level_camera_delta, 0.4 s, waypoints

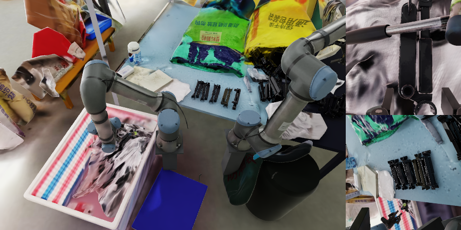R 774 755 980, -65 66 37, 52 74 -42, 88. L -387 1454 935, 31 88 35, 76 -2 -65, 46. Camera 1968, 0 79 62, 100 0 0

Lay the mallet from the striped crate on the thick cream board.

R500500500 L505505525475456490501
